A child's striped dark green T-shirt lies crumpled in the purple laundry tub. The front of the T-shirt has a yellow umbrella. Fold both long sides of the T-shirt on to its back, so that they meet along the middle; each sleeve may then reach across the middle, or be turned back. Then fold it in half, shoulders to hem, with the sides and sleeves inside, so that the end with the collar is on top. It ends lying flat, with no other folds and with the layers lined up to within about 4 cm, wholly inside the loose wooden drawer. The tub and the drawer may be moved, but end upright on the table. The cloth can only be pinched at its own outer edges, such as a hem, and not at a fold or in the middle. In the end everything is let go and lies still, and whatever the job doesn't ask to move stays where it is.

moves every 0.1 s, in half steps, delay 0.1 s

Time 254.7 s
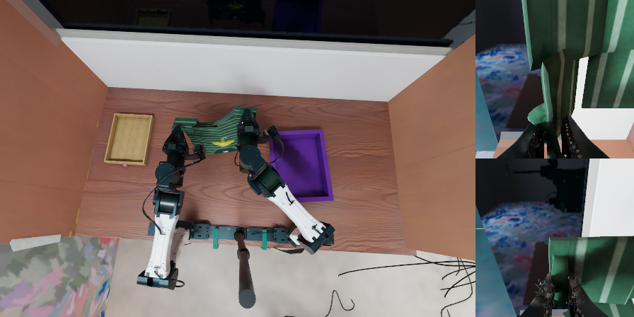C575 R510666333498500600500600500011 L450678323500500600500600500012

R520492468500508493490 L501474484
R515508486498506492490 L500494500
R508512488497504493490 L501502503
R507510490499502494490 L501502503
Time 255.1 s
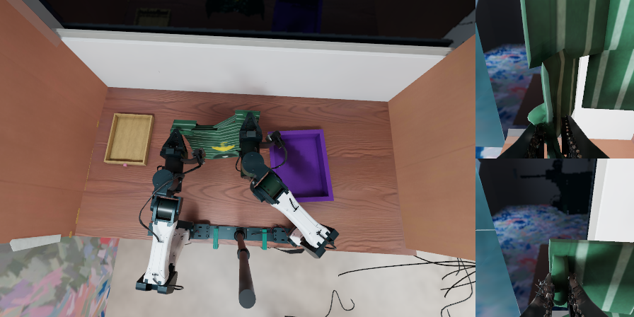C575 R512662329500498600501600502011 L451673319500497600501600503012

R505510489499502494490 L501502503
R505506489
R507496490
R507492493
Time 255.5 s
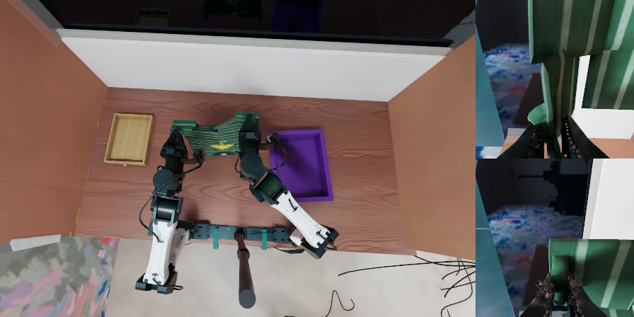C575 R512665328501500600504600500011 L451673319500498600501600502012

R505494496
hold
R499504502
R498504503
